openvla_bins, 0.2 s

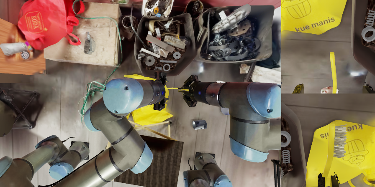R 186 -17 553, -31 -10 95, -2 99 10, 9. L 109 -15 517, 50 -7 87, 2 -99 -10, 72. Camera 864, -3 10 -99

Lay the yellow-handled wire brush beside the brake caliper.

128 128 128 128 128 128 1 128 128 127 128 128 128 202
